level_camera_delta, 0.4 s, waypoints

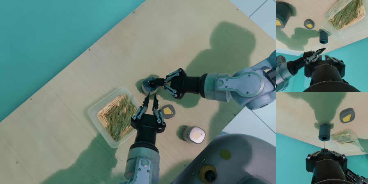R 44 635 154, -80 56 19, -17 9 -98, 0. L 42 576 98, 15 54 83, -98 0 18, 15. Camera 756, 0 98 19, 100 0 0

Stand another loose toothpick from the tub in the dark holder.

R505523502500500499499 L500500500499500500501
